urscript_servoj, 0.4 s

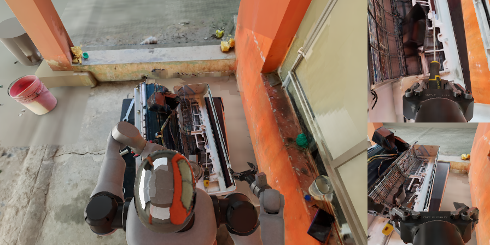R joints -122 72 71 135 21 -31 -37, 299 -340 216, 79 22 -58, 27 -96 0, 102. L joints 172 85 -88 -101 -154 -23 -43, 303 -183 51, 23 -37 -90, -8 -93 36, 31. Camera -142 -33 1331, 54 -2 -84, -3 -100 0
servoj([-2.1246, 1.2631, 1.2424, 2.3547, 0.3652, -0.5458, -0.6460]) # right
rq_move(0) # right
servoj([2.9936, 1.4839, -1.5320, -1.7715, -2.6917, -0.4011, -0.7475]) # left
rq_move(177) # left

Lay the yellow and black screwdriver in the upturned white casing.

servoj([2.9925, 1.4993, -1.5033, -1.7538, -2.7062, -0.4106, -0.7165]) # left
rq_move(255) # left
